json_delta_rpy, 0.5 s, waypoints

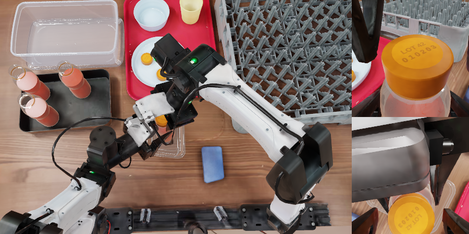R 249 54 178, -18 38 -91, 90 44 1, 59. L 246 62 123, 55 -79 -27, -82 -57 0, 59. Camera 24 31 890, 30 -1 -95, -3 -100 0

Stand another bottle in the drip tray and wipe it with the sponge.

{"right": {"position": {"x": 16.4, "y": -62.8, "z": 21.0}, "rotation": {"roll": -2.5, "pitch": 0.5, "yaw": -10.1}, "grip": 0.82}, "left": {"position": {"x": -9.4, "y": 7.2, "z": -27.4}, "rotation": {"roll": 2.8, "pitch": 4.8, "yaw": 1.0}, "grip": 0.50}}
